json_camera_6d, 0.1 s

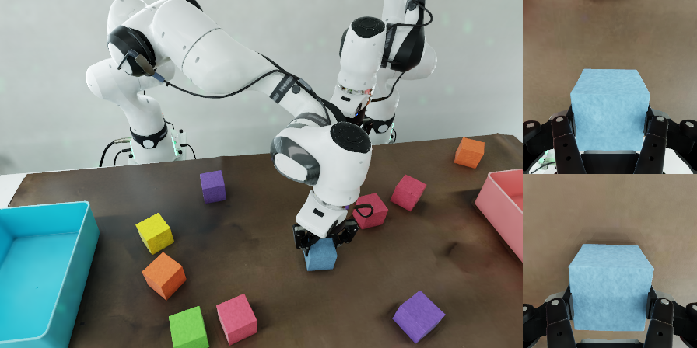R 138 180 789, -2 71 71, -99 8 -10, 61. L 222 -65 932, 0 71 70, -97 16 -16, 61. Camera 728, 0 -72 -70
{"right": {"position": [0.138, 0.180, 0.789], "rotation": [0.122, 0.705, -0.699, -0.992, 0.076, -0.097], "gripper": 0.061}, "left": {"position": [0.222, -0.065, 0.932], "rotation": [0.227, 0.681, -0.696, -0.974, 0.161, -0.161], "gripper": 0.061}}

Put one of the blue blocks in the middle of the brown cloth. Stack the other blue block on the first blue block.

{"right": {"position": [0.139, 0.188, 0.791], "rotation": [0.127, 0.686, -0.717, -0.992, 0.085, -0.094], "gripper": 0.028}, "left": {"position": [0.222, -0.065, 0.932], "rotation": [0.228, 0.681, -0.696, -0.974, 0.161, -0.161], "gripper": 0.021}}
